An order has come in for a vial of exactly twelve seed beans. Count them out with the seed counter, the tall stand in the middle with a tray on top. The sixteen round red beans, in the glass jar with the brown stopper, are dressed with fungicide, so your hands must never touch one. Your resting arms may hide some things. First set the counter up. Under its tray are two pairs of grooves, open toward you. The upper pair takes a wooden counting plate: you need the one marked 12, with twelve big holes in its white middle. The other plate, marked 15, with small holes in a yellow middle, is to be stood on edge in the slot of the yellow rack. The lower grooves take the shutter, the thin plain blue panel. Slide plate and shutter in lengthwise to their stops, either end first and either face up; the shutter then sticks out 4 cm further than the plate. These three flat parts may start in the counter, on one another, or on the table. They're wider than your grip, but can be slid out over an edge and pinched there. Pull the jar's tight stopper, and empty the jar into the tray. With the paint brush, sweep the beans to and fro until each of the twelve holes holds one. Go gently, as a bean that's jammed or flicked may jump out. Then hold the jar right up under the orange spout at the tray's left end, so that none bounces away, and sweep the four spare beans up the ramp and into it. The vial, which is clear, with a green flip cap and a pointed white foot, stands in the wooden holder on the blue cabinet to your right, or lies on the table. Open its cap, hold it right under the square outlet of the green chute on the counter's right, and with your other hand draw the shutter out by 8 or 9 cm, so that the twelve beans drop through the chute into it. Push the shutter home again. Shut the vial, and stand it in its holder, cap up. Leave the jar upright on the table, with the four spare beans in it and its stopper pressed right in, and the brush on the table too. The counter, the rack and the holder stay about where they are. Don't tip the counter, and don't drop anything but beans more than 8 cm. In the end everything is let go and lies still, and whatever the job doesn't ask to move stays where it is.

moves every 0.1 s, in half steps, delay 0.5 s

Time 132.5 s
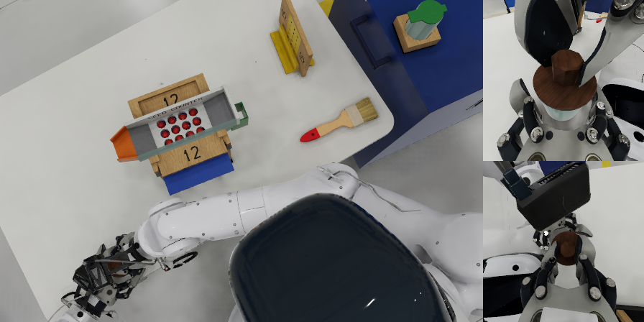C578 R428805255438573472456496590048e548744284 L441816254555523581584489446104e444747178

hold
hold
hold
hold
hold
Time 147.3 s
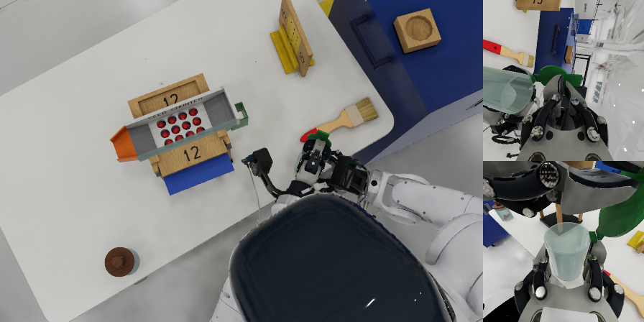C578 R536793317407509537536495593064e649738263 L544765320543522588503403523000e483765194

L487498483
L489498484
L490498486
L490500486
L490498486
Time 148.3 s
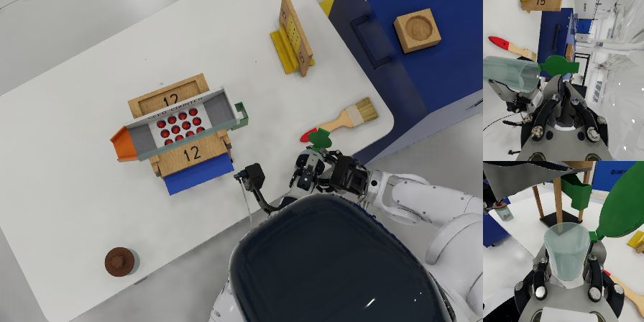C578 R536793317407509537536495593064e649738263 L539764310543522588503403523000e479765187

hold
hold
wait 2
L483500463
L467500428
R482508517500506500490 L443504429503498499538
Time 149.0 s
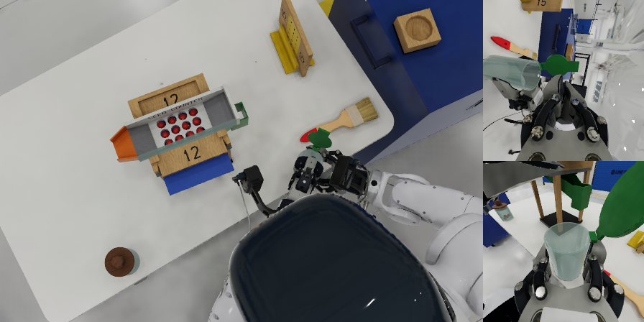C578 R536793317407509537536495593064e649739262 L539764309543522588503403523000e477764183

R464518534500512500490 L425504446506494499538
R455520545501516503490 L422506470507494500529
R455518545501514503490 L433506486506494499509
R457518546499512502490 L437506496507494497500e487486468
R459518547500510500490 L439504495508494498500e490486470
R459518547502512501490 L413512493508492498500
R460518546502512501490 L395514491509490496500
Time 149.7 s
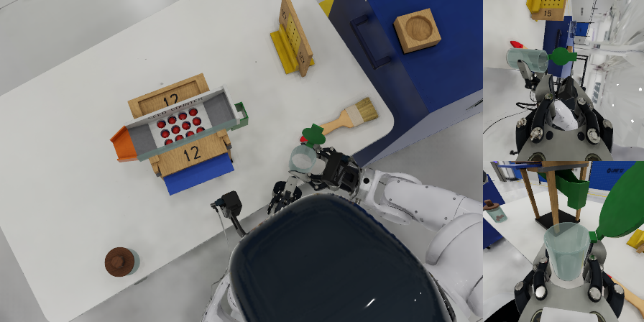C578 R531796322410509543543496590064e644744262 L524764296540519590502402519036e469760170

R458518540499512502490 L386516490511488497500
R458516537499512502490 L395514491511490497500
R460514529501512503490 L405514493508492498500
R464512527502512501490 L414512494507492500500
R471508520500510500490 L432510493507494500500e499492487
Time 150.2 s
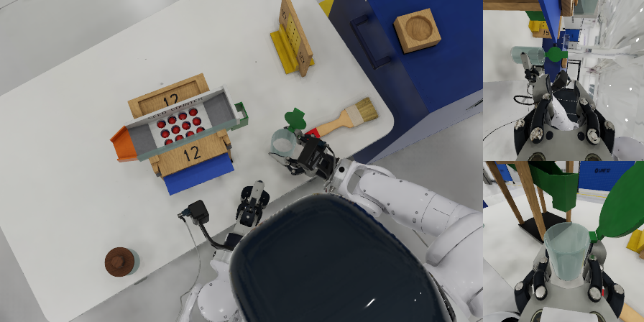C578 R522802333415509551551496586064e632754262 L504765293534509593498401511037e463755162

R476506516500508500490 L447510495506494499500e504498490
R484504511500506500490 L463508498
R490502508 L479504499
R495500504 L489502498
L496502500
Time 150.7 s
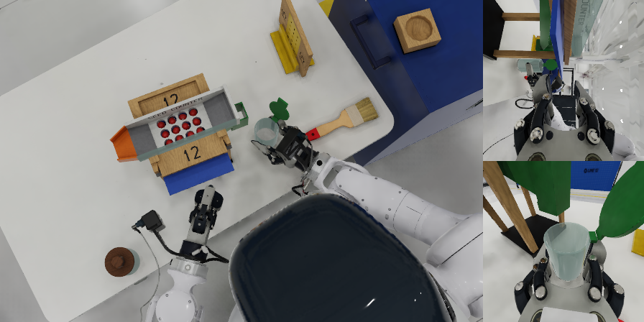C578 R513806341420509560560497580064e621761263 L482767291528500596495400501037e458750158

hold
hold
hold
hold
hold
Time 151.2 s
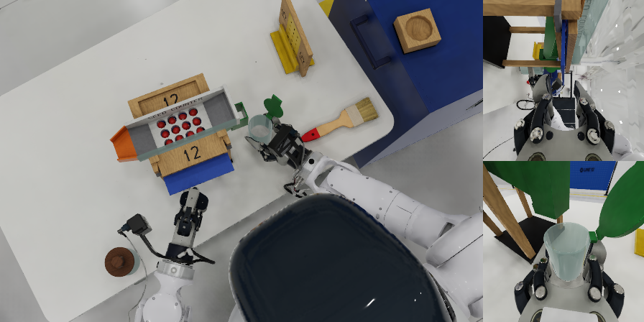C578 R511806342422509562562497579064e617762263 L477768290526499597494400500037e458751157

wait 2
R483500504502502501490 L504500519
R469498509 L509500539
R460496508 L512498545
R466498509 L511500540
R475500506 L509500531
R480500506 L506500518500502500462
R481500504 L504500505500502500463
R482498503 L500502500500500500476
R485498502 L501500498501500498495
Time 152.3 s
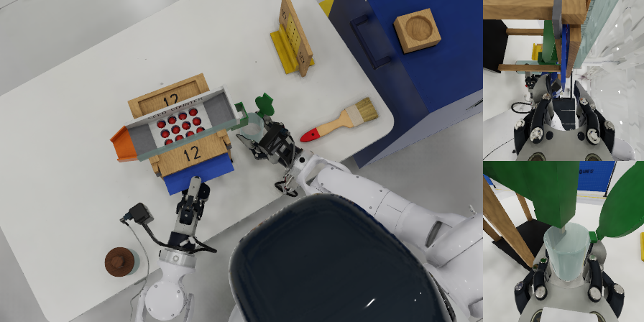C578 R505806344422508562562497578064e612764264 L478768298526499597494400500037e459753162

R486500503
R488496504
R489490503501500503490
R494492501
R497496501
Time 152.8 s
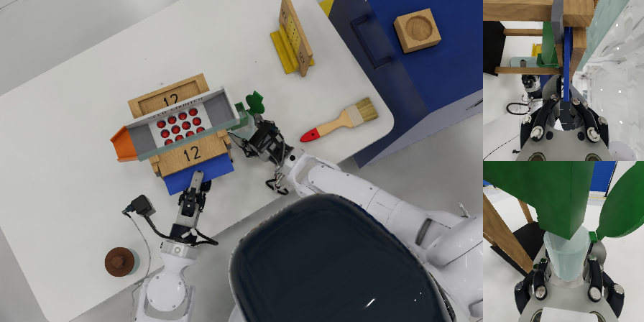C578 R500806345422508562562497578064e608765265 L479769300527499596494400500004e460755165

hold
hold
hold
hold
hold
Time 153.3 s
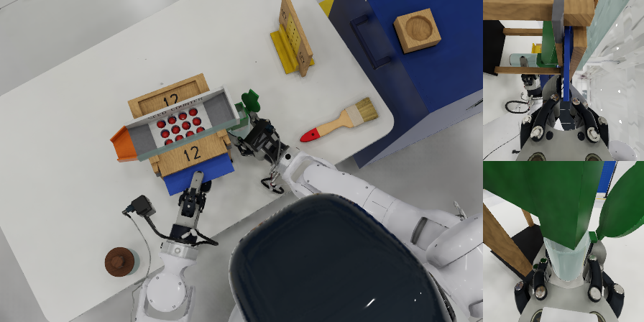C578 R498805345422507563563497578064e607765265 L479769300527498596494400500004e460755165

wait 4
L506500487
L511500474
L514502466
L514502466
L515502465
L515502465
L515502465
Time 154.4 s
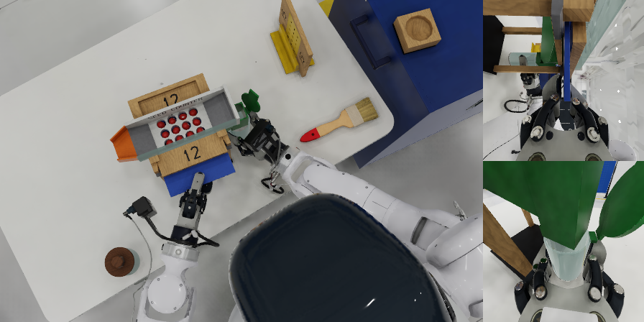C578 R498805345422507563562497578064e606765266 L480768297527498596493400500004e460754163

L515502465
L514504466
L511504471
L509504478
L504504486
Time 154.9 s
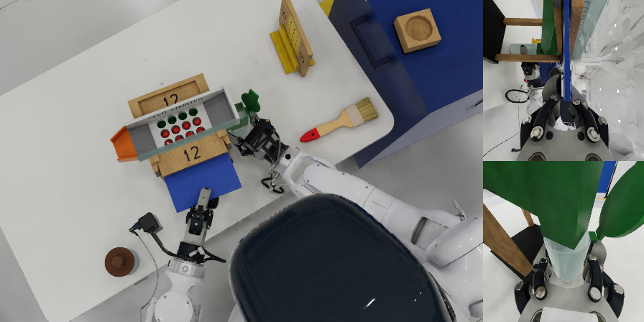C578 R498805345422507563562497578064e606765266 L484768289526498596493400499004e460751156

L503504488
L504504486
L505504484
L505504484
L505504484
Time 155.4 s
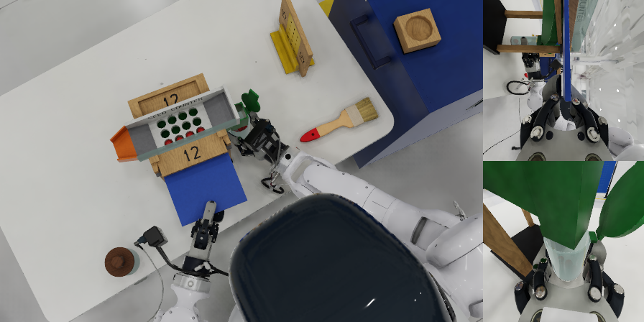C578 R498805345422507563562497578064e606765266 L486768283527497596493400499004e460748151

L504504490
L500504496
L498504499
L500504500
L500504500
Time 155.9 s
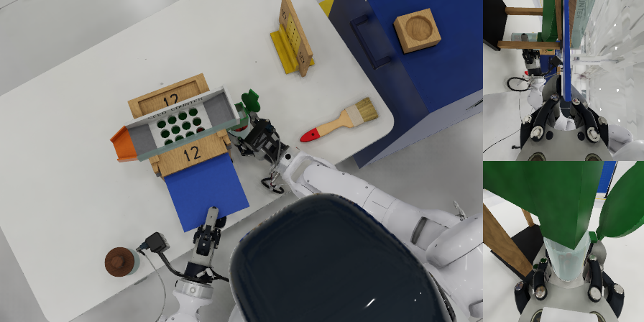C578 R498805345422507563562497578064e606765266 L487768280527497596493400499004e460747149

L499506497
L498504499
L500504500
hold
hold
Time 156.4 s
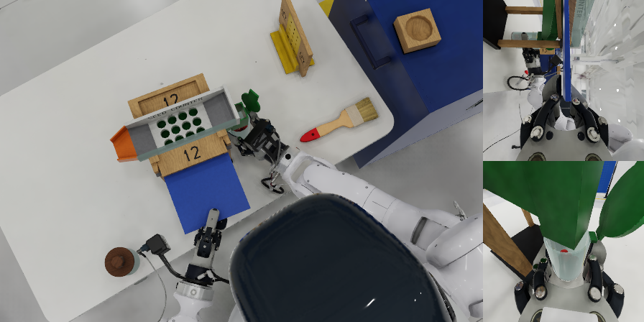C578 R498805345422507563562497578064e606765266 L488768280527497596493400499004e460747149

L491502522
L481502545
L476498558
L477498556
L485496535
L488496530
L488498530
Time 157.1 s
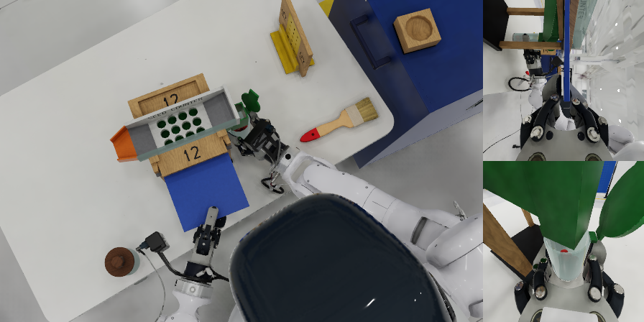C578 R498805345422507563562497578064e606765266 L486769284527499596494400500004e460748151

L488496530
L491496525
L495496516
L494498513
L496498514
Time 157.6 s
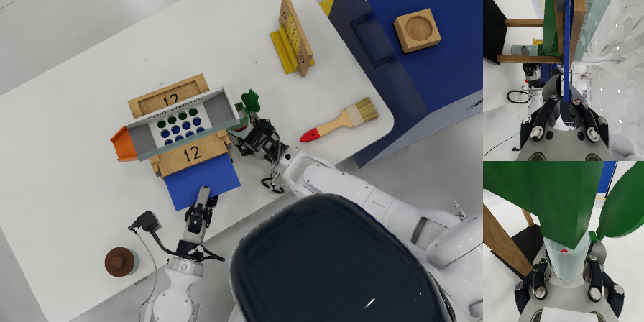C578 R498805345422507563562497578064e606765266 L482769293527498596494400500004e460752159

L495496516
L495496516
L495496516
L496498514
L497498508
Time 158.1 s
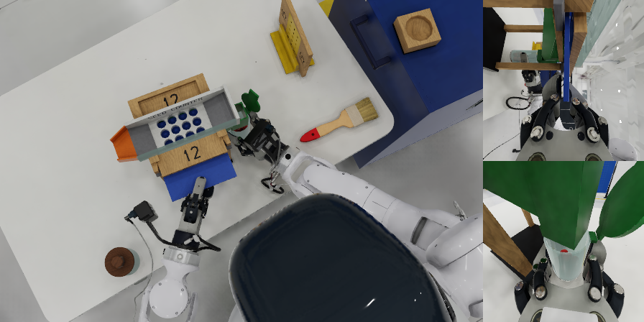C578 R498805345422507563562497578064e606765266 L480769297527498596494400500004e460754163

L501496503
L501496503
L499496502
L499498502
hold
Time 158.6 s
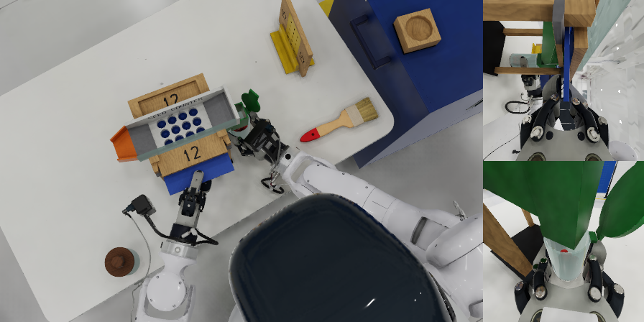C578 R498805345422507563562497578064e607765265 L479769300527498596494400500004e460755165

L501496503
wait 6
R513504499 L499498502500500500526
R525508494 L499498502500500500526
R543508492 L501498503500500500520
R554504489 L502498501500500500505
R560500488 L494500464
R559500485 L488502424
R575488474 L511518403496504500470
R591478465499502497490 L542526403494508499470
R598474460499504497490 L574506442488514504482
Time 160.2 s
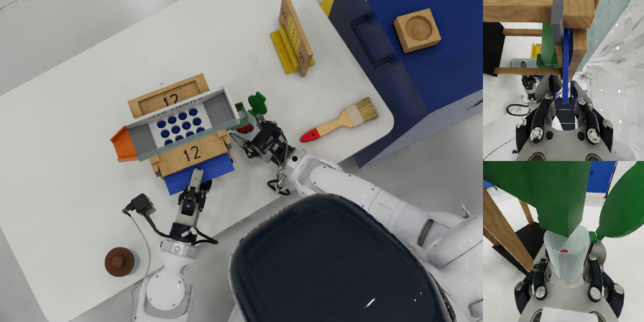C578 R505806344422507562562497578064e613763263 L479768301527498596494400500029e459754163

R594472459 L593486483485522509500
R594472459500502500490 L585460515491522511500
R593472461500504500490 L566460530491518511500e503522533
R594474459 L567450544491520511500e506532551
R595472458499502497490 L570444553493522512500
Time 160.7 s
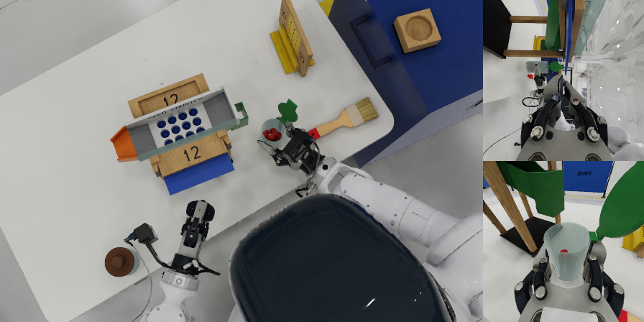C578 R524801337423507564564497577064e629757258 L485771283532504595495400505000e458748154

R560486476 L574436563493524515500
R522498490 L578434568490524515500
L581428570492524516500
L580430569492526516500
L576444567489524517500
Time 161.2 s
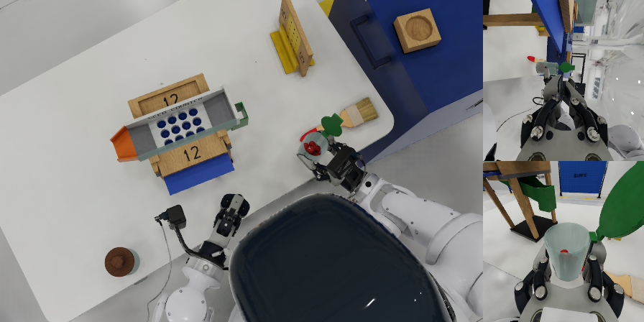C578 R547793327425506565565498576064e644744251 L504761292547518586508402516000e457752164

L573452564489522517500
L574464558490524515500
L573474557489522517500
L560492547490518515500
L557500538493518515500
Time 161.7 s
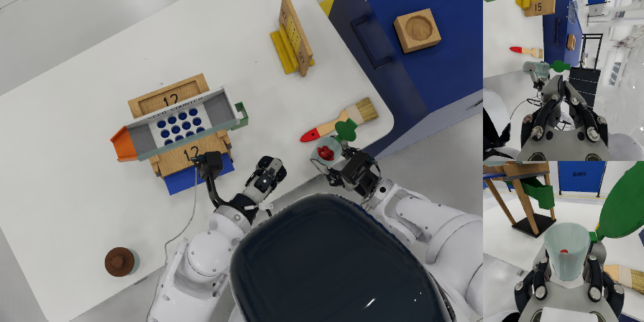C578 R549793326425507565565497576064e648740250 L524747309560535572526406524000e458755194

L550510533492516514500
L550508533492514514500
L559526537489516517500
L570544539488520519500
L568548535488520519500
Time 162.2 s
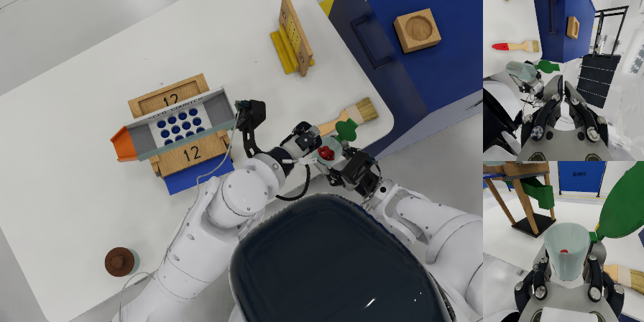C578 R550793326425507565565497576064e649739250 L542742322567549556542413526000e463747224

L557548533489516517500
L544538528493512515500
L534532521494510513500
L520520513496506507500
L512514507497504505500
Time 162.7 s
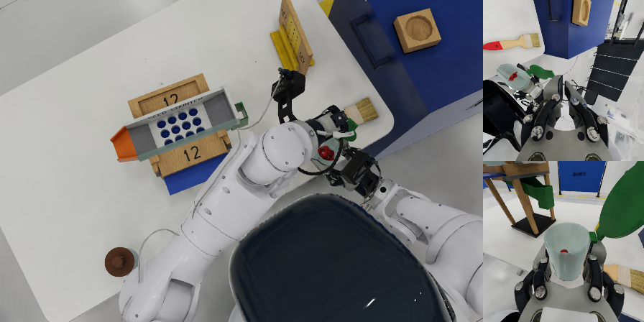C578 R550793326425507565565497576064e649739250 L560749332567562540557422526000e471735241

L504508505e504482509
L501504503e499486506
L496504502
L497504501
L497502501
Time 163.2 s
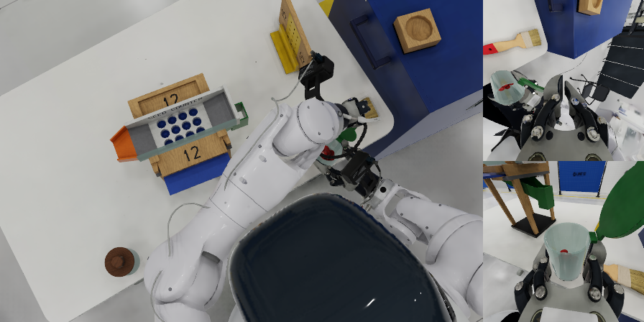C578 R550793326425507565565497576064e649739250 L569755336565569531565428524000e481726249

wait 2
L498526496
L499548494
L479542473
L461520457
R496494502 L445520444
R496492502 L442524445
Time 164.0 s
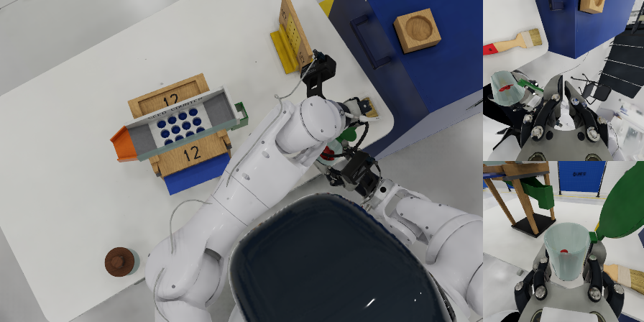C578 R550793326425507565565497576064e649739250 L569757337564570531566429523000e480726249

R496492502 L462520467
L466522467
R501508498 L465522454
R501508498 L459540456
R501506498 L470546465
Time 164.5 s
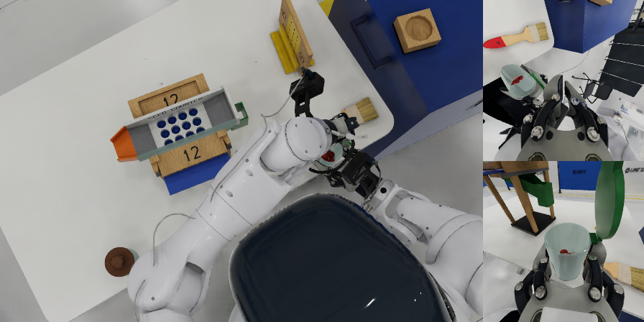C578 R550794326425508566566497575063e649739250 L561762327565569531566428523000e471732243

L483548478
L491548485
L499540494
L502534501
L503526502
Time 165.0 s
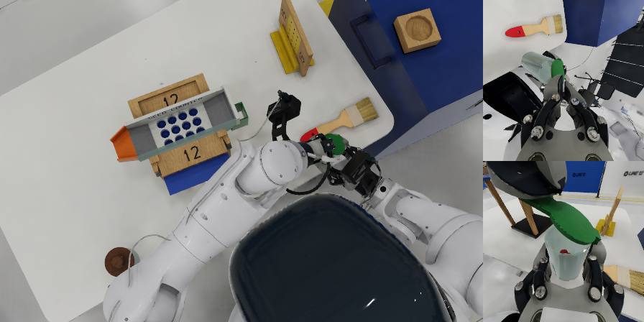C578 R550793326425507566566497575063e649739250 L552769319564570531566429524000e462737235

L504522500
L503514499
R498496499 L501510498
R498494499 L499492497
R498494499 L499476497
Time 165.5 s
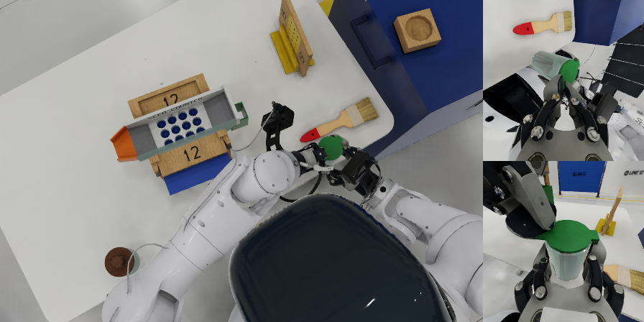C578 R550793326425507566566497575063e649739250 L551778318564570531566429524000e461740232

R499496502 L501462498
L500454500
R502504501 L502468501
L501486503
L500494500
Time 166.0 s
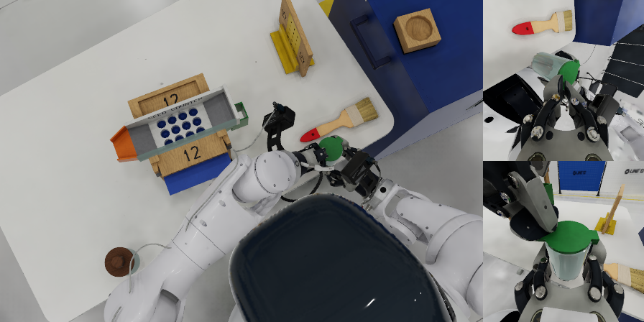C578 R549793326425507565565497576063e649739250 L551778317564570531566429524000e462740232

L500494500
L500496500
L500494500
L500496500
hold
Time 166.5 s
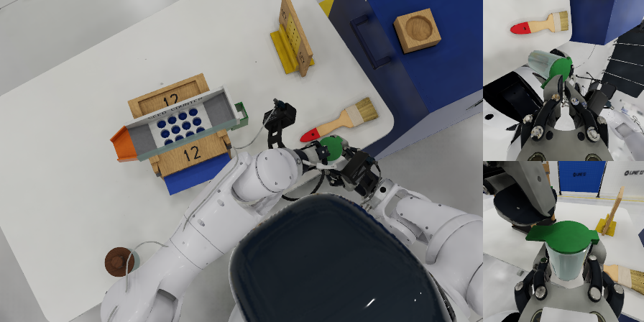C578 R550793326425507565565497576063e649739250 L551772317564570531566429524000e460738232

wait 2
R529512532 L480494478
R557524564 L460490458
R570504581501508498490 L447490448
R567478577501514498490 L448490447
R556456561501518498490 L450490448
R549446550500520500490 L450492448
R545432545500520500490 L450492448
R546426547500522500490 L450492448
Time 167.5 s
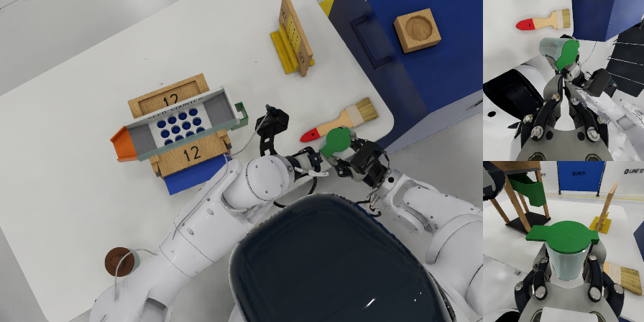C578 R558795336426508567567498574063e650738252 L545770311564570531566429524000e454738227

R543424548502522501490e514472478 L451490450
R541426547500518500490 L452490449
R545428552500514500490 L453490451
R547426557503512499490 L454492453
R541438556503508499490 L460492458
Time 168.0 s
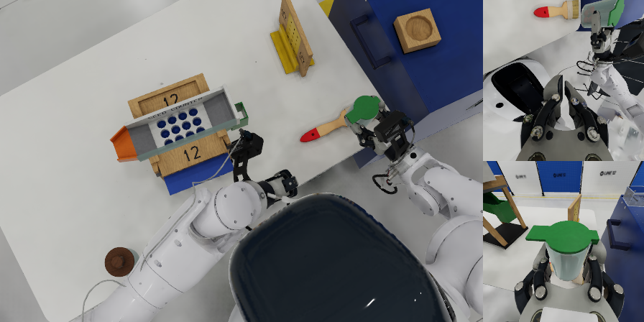C578 R573781350440508580580497560063e654731252 L532768298564570531566429524000e442737214

R533448549 L466494464
R526462538500502500490 L473496471
R521470530 L479498477
R512482519 L486498484
R507488511 L492498490
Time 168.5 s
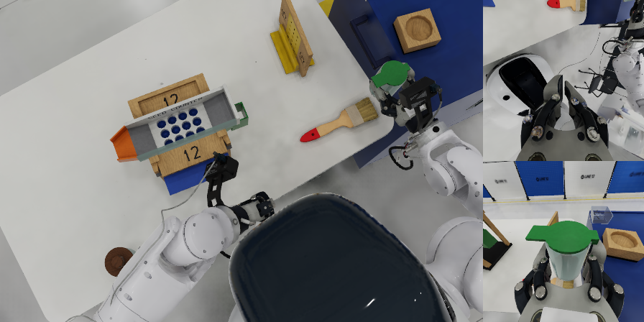C578 R584764364451508587587497549063e657725250 L520765286564570531566429524000e434733200

R504496505 L496500495
hold
hold
hold
hold
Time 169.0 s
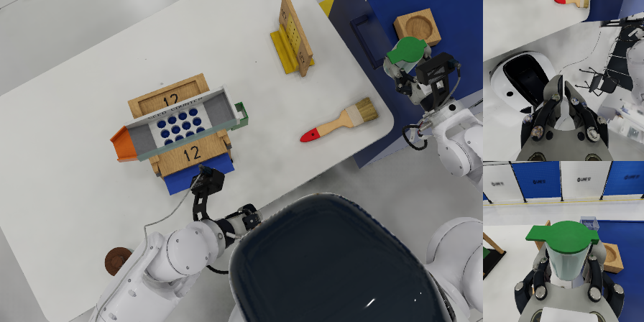C578 R589757371452508587588497548063e658723252 L515764282564570531566429524000e431730193

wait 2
R515502526
R530502550
R525498539
R524498541
R531500552498500499490
R527498540
R524496541
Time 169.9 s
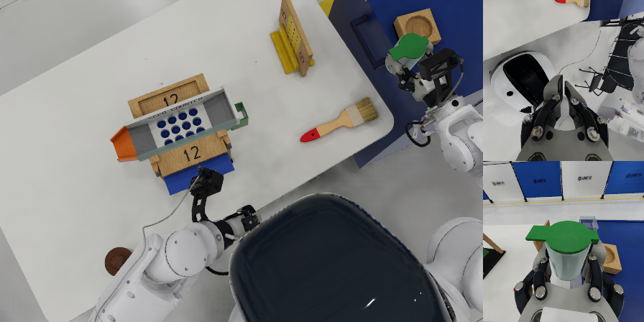C578 R592758375452508587587497549063e658723254 L515764281564570531566429524000e430730192

R529500551
R524498541
R523500538
R525504544
R523500538
